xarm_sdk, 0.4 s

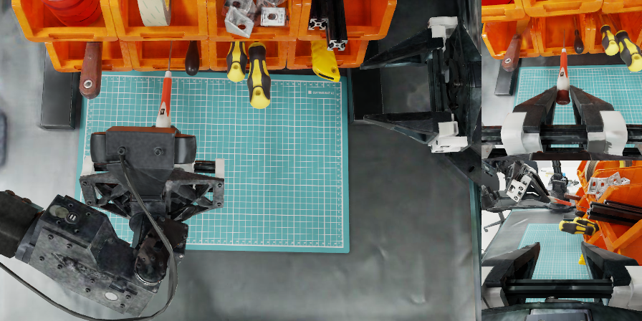R 4 -185 245, 1 98 -19, 100 -1 -1, 60. L -43 71 215, 79 0 -62, -3 -100 -3, 17. Camera -163 -8 780, 16 -3 -99, -2 -100 2
right.set_servo_cartesian([3.6, -185.2, 245.0, -178.2, -79.2, 87.7])
right.set_gripper_position(841)
left.set_servo_cartesian([-43.0, 71.4, 214.6, -177.1, -51.8, -4.0])
left.set_gripper_position(232)

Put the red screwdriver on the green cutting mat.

right.set_servo_cartesian([3.6, -185.2, 245.2, -178.0, -79.3, 87.6])
left.set_servo_cartesian([-111.5, 74.1, 244.7, -179.3, -52.0, -1.5])
left.set_gripper_position(0)
